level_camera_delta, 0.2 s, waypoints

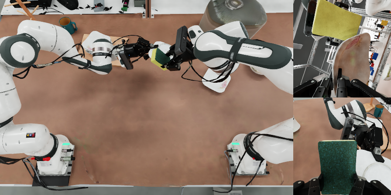R 74 712 457, -70 70 12, 17 0 99, 54. L 41 743 560, 92 -37 -14, 31 89 -32, 10. Camera 1032, -1 93 36, 100 1 0

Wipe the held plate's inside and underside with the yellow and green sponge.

R516506539500499498459 L499498499512496498490
